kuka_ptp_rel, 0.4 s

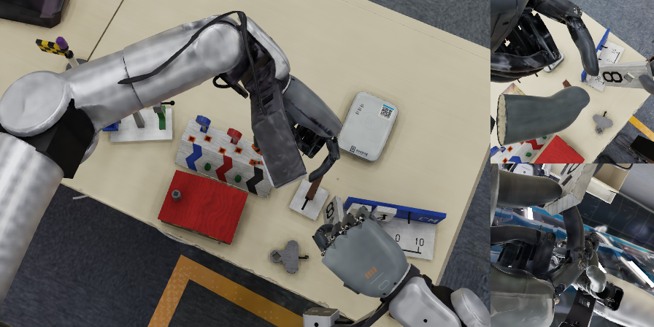R joints -54 -34 70 -108 69 -6 -10, 353 -39 299, 66 30 -69, -22 95 21, 3, tips -22 156 33, -9 159 82, -19 121 31, -40 123 35, -59 115 34. L joints -83 14 -69 -62 42 -64 14, 383 35 363, -68 -15 -72, -45 86 25, 18, tips 45 -121 83, 40 -147 118, 16 -111 61, -1 -116 67, -23 -112 66. Camera 140 -5 1228, 25 13 -96, 47 -88 0

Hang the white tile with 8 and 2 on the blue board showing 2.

R: PTP_REL {A1 7.07, A2 -2.39, A3 -3.88, A4 -1.04, A5 -3.00, A6 7.08, A7 6.47}
R: GRIP(0.0)
L: GRIP(24.2)
